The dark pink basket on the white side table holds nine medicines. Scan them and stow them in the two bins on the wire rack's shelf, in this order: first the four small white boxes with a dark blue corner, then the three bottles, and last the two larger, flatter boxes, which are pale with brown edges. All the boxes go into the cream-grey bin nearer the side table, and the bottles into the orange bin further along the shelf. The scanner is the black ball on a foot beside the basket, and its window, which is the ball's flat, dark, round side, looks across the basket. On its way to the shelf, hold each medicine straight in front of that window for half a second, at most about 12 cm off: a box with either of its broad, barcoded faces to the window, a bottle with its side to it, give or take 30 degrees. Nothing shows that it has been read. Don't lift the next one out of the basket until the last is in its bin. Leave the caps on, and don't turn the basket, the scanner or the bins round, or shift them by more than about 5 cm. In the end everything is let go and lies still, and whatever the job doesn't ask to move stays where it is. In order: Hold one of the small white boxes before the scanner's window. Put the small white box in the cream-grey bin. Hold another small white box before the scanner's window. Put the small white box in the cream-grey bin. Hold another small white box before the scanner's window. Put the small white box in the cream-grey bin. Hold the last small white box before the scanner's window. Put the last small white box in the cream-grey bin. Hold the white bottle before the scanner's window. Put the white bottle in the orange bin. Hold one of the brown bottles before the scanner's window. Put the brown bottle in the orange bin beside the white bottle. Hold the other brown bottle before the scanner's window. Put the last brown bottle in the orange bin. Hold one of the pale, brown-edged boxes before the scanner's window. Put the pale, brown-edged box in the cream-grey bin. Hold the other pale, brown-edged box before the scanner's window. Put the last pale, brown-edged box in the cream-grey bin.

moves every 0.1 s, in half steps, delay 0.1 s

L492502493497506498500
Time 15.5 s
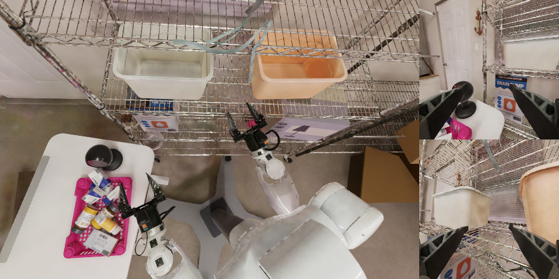C573 R538662329450473582585498552088e599675201 L446669263459498591591500541088e525666144

L486502489492510498500
L469504477481520496500
L461502472476530493500
L450500466474532494500
L450506466472534493500
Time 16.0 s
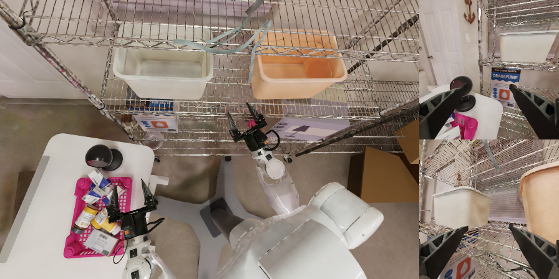C573 R538662329450473582585498552088e599675201 L441671258477513596597498523088e511665139

L454506468470536492500
L455506471470536492500
L460506474470534492500
L461506475470534492500
L467506481471536490500
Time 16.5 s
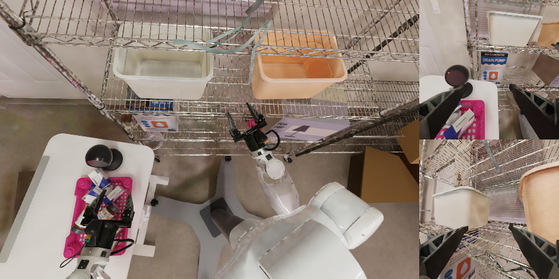C573 R538662329450473582585498552088e599675201 L432673251511539591599492491088e479656135

L468508483469536489500
L474508485468536491500
L478508487468534491500
L482506492473532491500
L485506494475530492500
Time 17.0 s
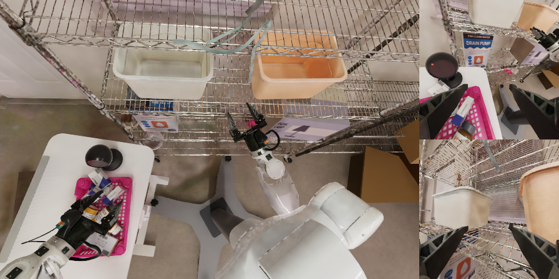C573 R538662329450473582585498552088e599675201 L427674247543558569590477463088e451636142

L489506496481520493500
L490506494488510497500e465410535
L496506495492506498500e476412528
L496506495491506499500
L499508497495504501500
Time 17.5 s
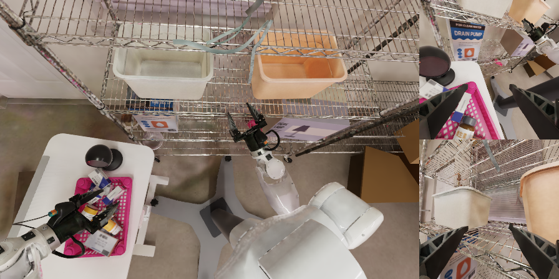C573 R538662329450473582585498552088e599675201 L426675246556564553582467453088e439612152

L498504499e497474510
Le499480506
hold
hold
hold
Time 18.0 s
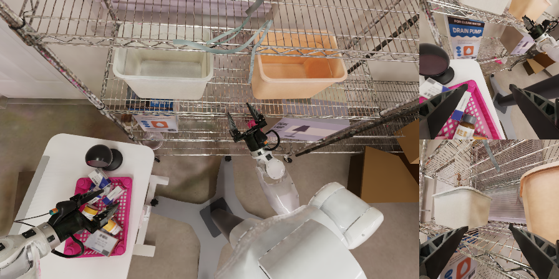C573 R538662329450473582585498552088e599675201 L425675246555565553582468453088e438606155

hold
L502502501e499494502
L508508507498500503500e497478510
L513514513496500507500e498454520
L516522512494500510500e499432530
L511530502491494515500e505418535
L496534486488486516500e514406539
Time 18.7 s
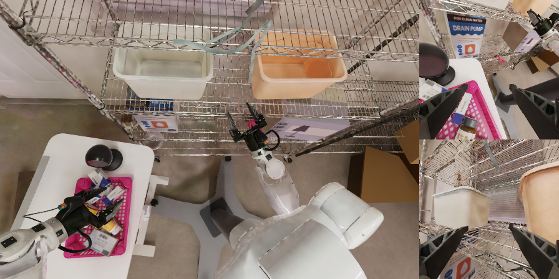C573 R538662329450473582585498552088e599675201 L427679249550569552585472456088e438596160

L479530469487476518500e522400541
L454524452487466522500e534400541
L437512437487460525500e540406538
L424500427486458527500e545418534
L424488427489460526500e544432528
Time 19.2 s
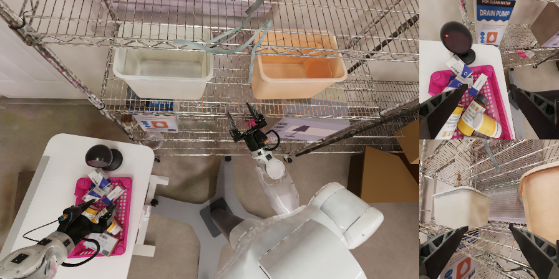C573 R538662329450473582585498552088e599675201 L416684239519581555598487484088e444573169

L437482437494468522500e536450521
L461488456496480514500e522472513
L485496482497492505500e509490505
hold
hold
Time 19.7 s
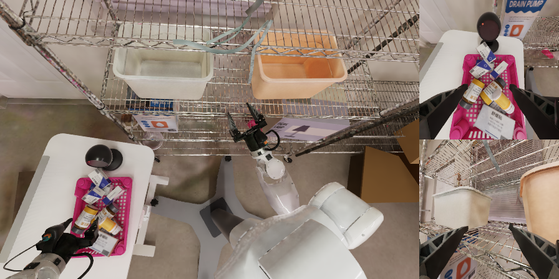C573 R538662329450473582585498552088e599675201 L405681228498585553600500504088e451564173

hold
hold
L504504509500506500460
L506510517497510501460
L511522532492522502465
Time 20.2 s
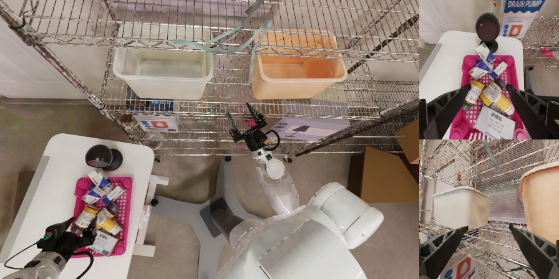C573 R538662329450473582585498552088e599675201 L406682230499585552600501500055e450565175

L516530544489530503484
L516532547486536504494
L514530543484540504500
L509522536483542506500
L506518529483542506500
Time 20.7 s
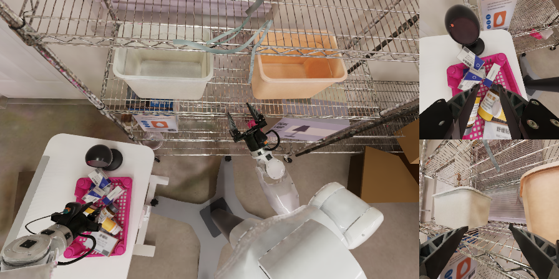C573 R538662329450473582585498552088e599675201 L409688240510591541596502471039e445569184

L505516524483540506500
L504514521483540506500
L504512516484538507500
L502510515487534506500
L502506508491524504500
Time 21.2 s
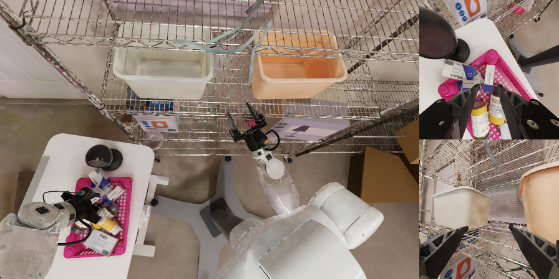C573 R538662329450473582585498552088e599675201 L411692246517596520578500438039e445571198

L500504504494516503500
L500504500495508501500
hold
hold
hold
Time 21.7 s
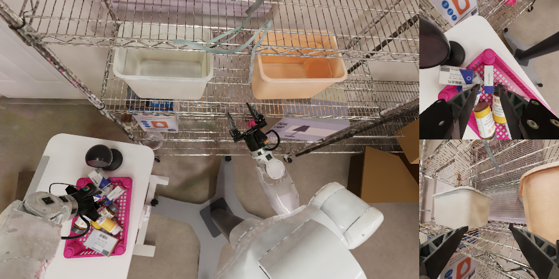C573 R538662329450473582585498552088e600675202 L411692247517597516574498432039e445573203

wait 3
R497498498498494503490 L501514503
R496494495493490508490 L502526504
R492488493487480513493 L507546504497500501500
R488482488484472519500 L508558507496500502500
R489478487483470520500 L509556508
R487476487482468522500 L508546507
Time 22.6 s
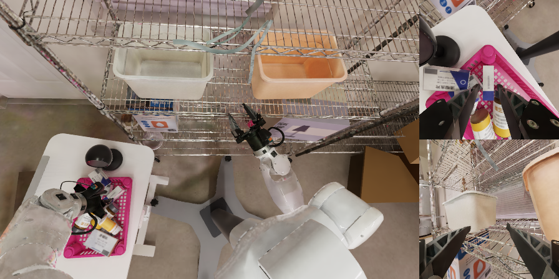C573 R536660326439475576575514565078e604676204 L413702248516598514573498432039e443577207

R485476486481468521500 L504536505
R483476485479468520500 L504530505
R481474484479466520500 L503526506
R480474486477468519500 L504524505
R479476488474468517500 L502518504
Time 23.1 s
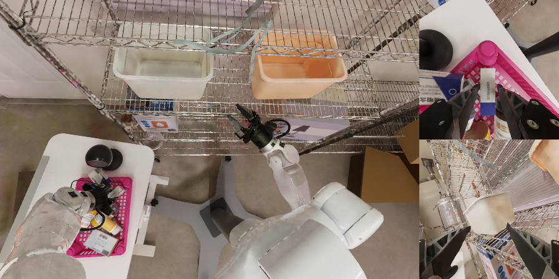C573 R531654322424475560547541578078e609677211 L414711249516598514573498432039e441583211

R479474485474468517500 L502514504
R477472484474470517500 L500508504502498501460
R472474484470470515500 L501504503500498500460
R471472485470472512500 L502502501500500500475
R470470484470472508500 L502502501500500500478
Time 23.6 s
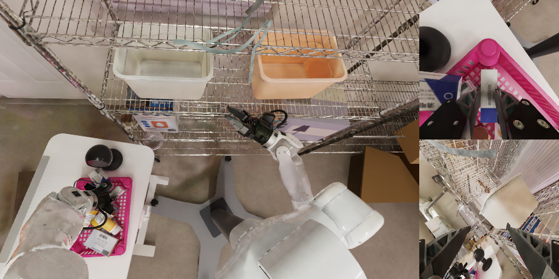C573 R524648318412477542517567572078e608680219 L414713249515598514574498433022e441585212

R477476488478480506500 L502502501500500500478
R483480493486488504500 L503502499500500500478
R493492496493494500500e516498516 L503502499
R498494499e524496510
hold
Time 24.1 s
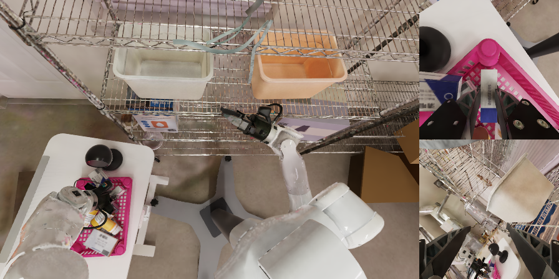C573 R520644316408480534506578563078e606683226 L414713249515598514574498433022e441585212

hold
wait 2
R493494496493496500500 L501492498
R486488492488492500500 L501482498
R475476487482488499500e506502534 L500456500500504500490
R468474483474484496500e511502548 L499438502500506500490
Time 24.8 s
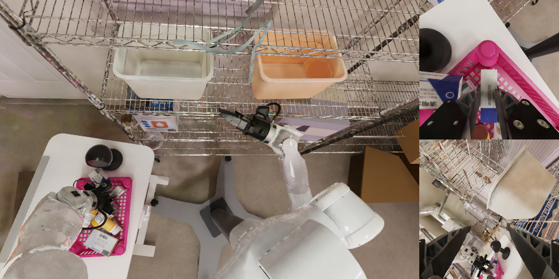C573 R518643315407483531504582557078e606683229 L415711249516598514574498432022e442583211

R462474478475482492500 L501428505497520501490
R461472479477484491500 L505426503493534500490
R455470478476486486500e528488586 L499432509491542499490
R451472476475488480500e542476609 L490440513493544500490
R446474470474488473500 L472452528498546496490
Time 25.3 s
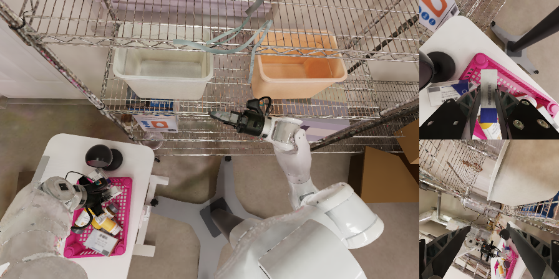C573 R506636309402501520508594532078e606681249 L415693250519598502550492414022e446577212

R441472470475490471500 L456462539501546491490
R434474463477492468500 L448482537500540493490
R428478460476496462500 L451494531501534494490
R414486449479500462500 L466500522500524496490
R401492439481504465500 L477500515501514498490
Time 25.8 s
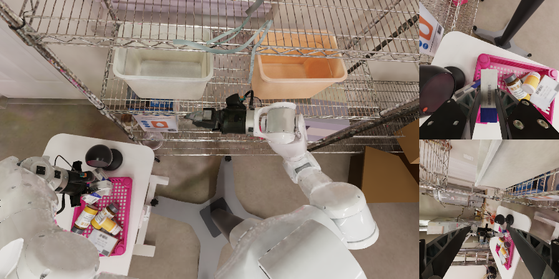C573 R491633301406532513534593511078e599673276 L407688257526596494519489403022e444585218

R397514427489510479500e414448563 L489498507500508500490
R399528424497514494500e439468532 L496498502
R411552426507518504500
R417552428512520514500
R444546441509512512500
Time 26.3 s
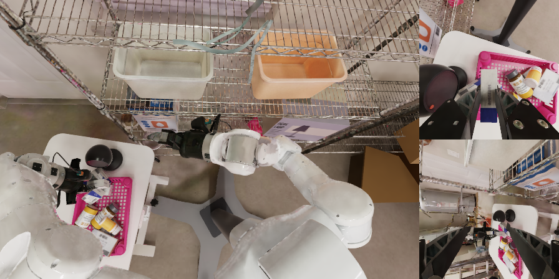C573 R466638285412540525542591501078e579666286 L405688258526596493515489402022e443588219

R463532460506506510500 Le493500489
R485516486503506506500 Le493500489
R495508492
hold
hold
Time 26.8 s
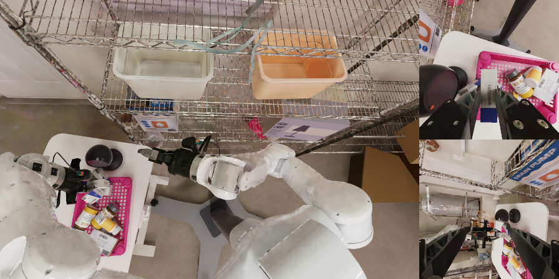C573 R460644278411534531537593502078e577670280 L405688258526596493514489402022e443588218

hold
R490502497502502504500 L508486507501492498490
R485508491504504505500 L517472515503486495490
R465530477507508511500 L533450531507474492490
R450542470512514519500 L545434538507464488490
R430558473511514516500 L550428541508460486490
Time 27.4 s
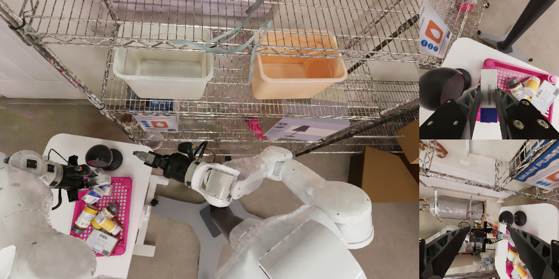C573 R455646276411525538529596505078e575672277 L410681262530595499528490405022e443584215

R416554485511512513500 L548432537510458487490
R416544508507508509500 L547436535510456487490
R423536524503506502500e452502467 L543440533510456487490
R439520532e459498476 L538452527507460488490
R451514527 L532458524508466491490
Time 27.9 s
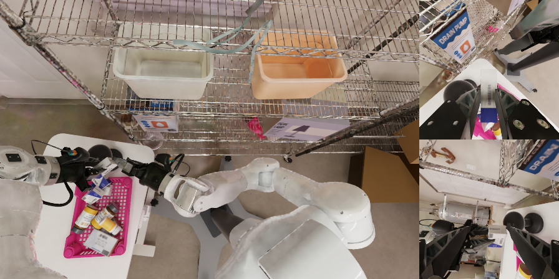C573 R436656276412514546520597510078e565675268 L421664272537591520562492422023e446572207

R462510524 L521472515506476494490
R467506520 L515482509503484495490
R476506514500500500492 L505494503501492498490e509490501
R485504510500500500492 Le506494506
R491502507500500500460
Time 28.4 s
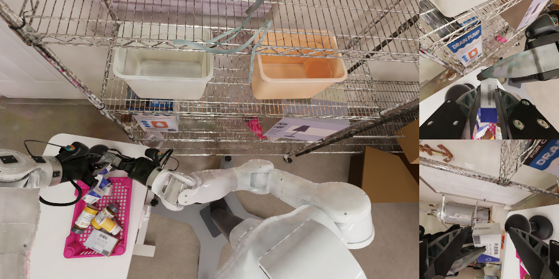C573 R427658281412514546520597510073e558673266 L425659275537588529574491433023e448567202

R495498504500500500460
R497500501500500500460
R497498501500500500460
R499498502500500500460
R499498502500500500460
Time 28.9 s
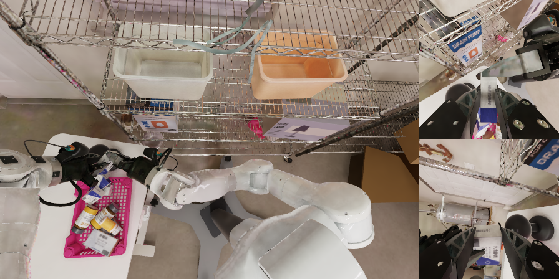C573 R426658281413514546521597510043e558673266 L425659275537588529574492433023e449567202

hold
L500498500500500500528
L500498500500500500528
L497490498500500500523
L494484494500500500505
L480470483502498504500
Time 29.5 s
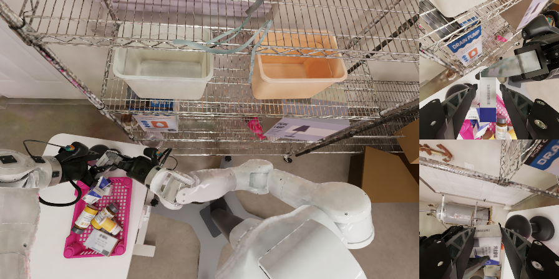C573 R426658281413514546521597510043e558673266 L425658275537588529573492433049e449566201

L469460470503498506500
R512494495 L461476452507496516500
R523486493502498501490 L457498440509492524500
R534464506513496498490 L466524436510490527516
R542448520520496493490 L475540441510492527516
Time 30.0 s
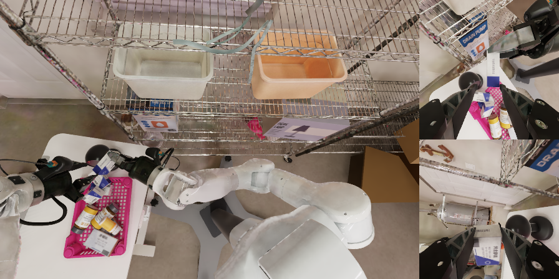C573 R430655281412514546522597513043e560672270 L414654264519591537577510437056e452561190

R538420550533496492490 L484552444508494526509
R531410569540494491490 L484554449506494525500
R529406589545498492490e519460562 L485560451504496525500
R525410591542500492490e517460554 L484566453501498526500
R528410593538508495490 L486574457499498525500
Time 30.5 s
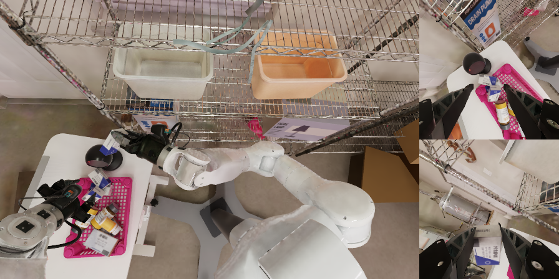C573 R438635299411506546529584545043e566664284 L408668252494590543574533441065e455559181

R532412596537514496490 L484578460500496523500
R537418591532518500490 L487578460499494521500
R542422597529522506490 L488574461499494518500
R541432599521520508490 L492560470499496513500
R538442601514516508490e513492510 L495550474500496512500
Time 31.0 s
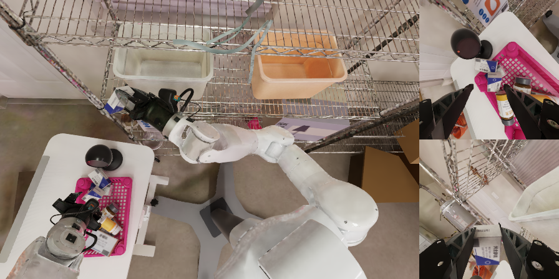C573 R446616320419492558536571560043e569655293 L404683244476587544569547445065e451562182

R528458605505506508490e514496508 L494534483499498509500
R519476609496496507490 L500526484500498504500
R513492615489490503490 L500512493
R508502612483488501490 L501508494
R508522605472492500490 L499504497
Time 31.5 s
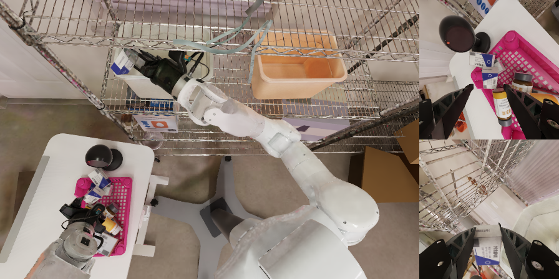C573 R450608346418489556530574560043e572651297 L403689241470585544567551446065e448565183

R508536596465496496490 L499504497
R509544571462502494490e474492496
R512544554462508494490e472498493
R509548536462510494490
R513548533463514492490
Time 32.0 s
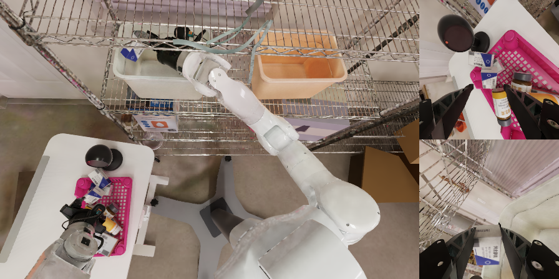C573 R453618365418510556534588534043e568648297 L403690241470585544567551446065e448565183

R512544523466516491490
R514544520466516491490
R512544514466516491490
R514544515467518490490
R512546512467518490490
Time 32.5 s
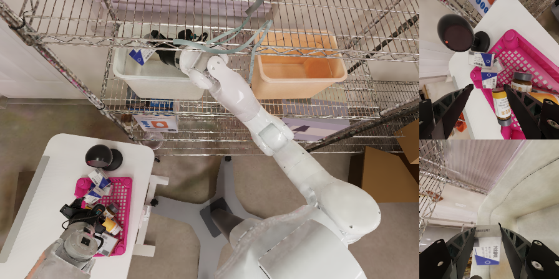C573 R456631370430538560545589496043e561644297 L403690241470585544567551446065e448565183

R512548512468518491490
R512552512468520491490
R512554512467520490490
R509556512467520490490
R510558515467520490490
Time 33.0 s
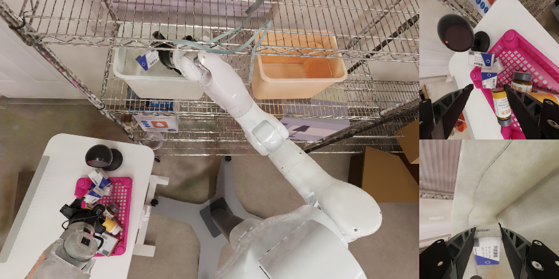C573 R459642373443559557548580466043e554639296 L403690241470585544567551446065e448565183

R506558513471518490490
R504554514476516490490e462460489
R500546512483512493490
R501538510487508495490
R502532513490506497490
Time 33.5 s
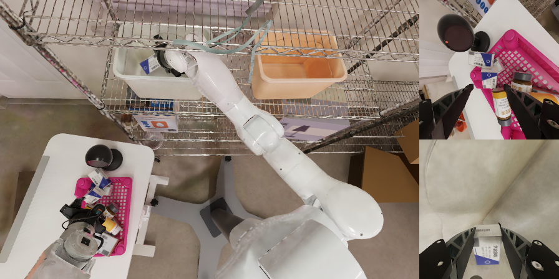C573 R459655376454574550548567444043e546629294 L403690241470585544567551446065e448565183

R496528511494504499490
R494524510
R495520509497502498490
R499512506498502499525
R502508501498500499525
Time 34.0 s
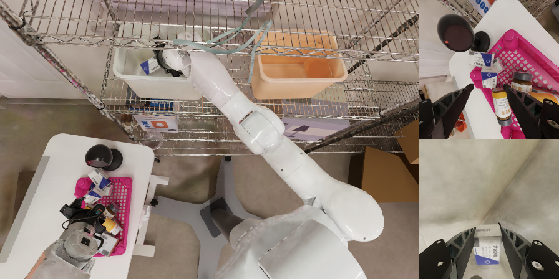C573 R458660378456576548547565440044e542620292 L403690241470585544567551446065e448565183

R504506500498500499521
R503502502500500500505
hold
hold
hold
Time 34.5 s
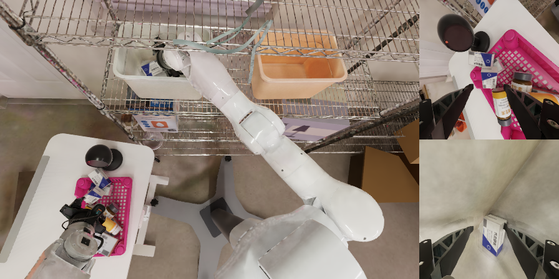C573 R458661378456576547547564440067e542620292 L403690241470585544567551446065e447566183

hold
R504496498 L497510505498502499500
R506490494 L493522512
R509470489506496501500 L489540519497502498500
R511456486511494502500 L485552526
R506440485522488506500 L484550523499502497500
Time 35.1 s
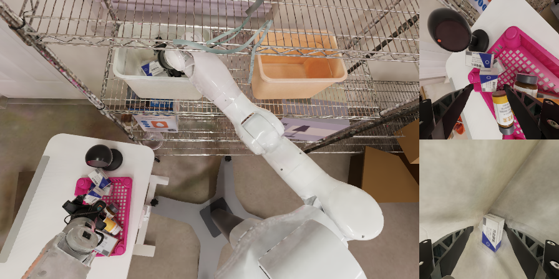C573 R460657376456575548548566442067e546628294 L400697245472586543567550444065e444571186

R502430485530480508500 L486542520
R498436487533478508500 L490532517
R493438489534478509500 L492526514
R490444489535478507500 L491522511
R493450491535478507500 L492522509
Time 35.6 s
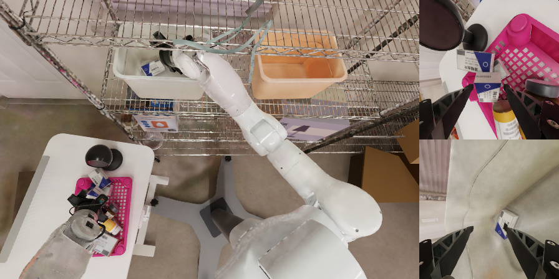C573 R460641373441557558551581472067e555640296 L398705249473586543566549444065e439579190

R490452489535478507500 L495518509
R491454488534478506500 L496512507
R487454483534478506500 L497506505498500499460
R488454481534478506500e520522498 L497504501498500499460
R488458477534480506500e518520497 L500502500500500500460
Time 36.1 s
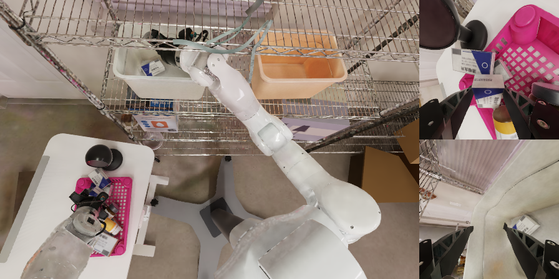C573 R457630370428537559549587506067e562645297 L397708250473586543567549444047e437582192

R489454472531482507500 L502500501500500500460
R492466474524486503500 L502500501500500500460
R494476478518490501500 L503500499500500500460
R497490489509496501500
R498498496
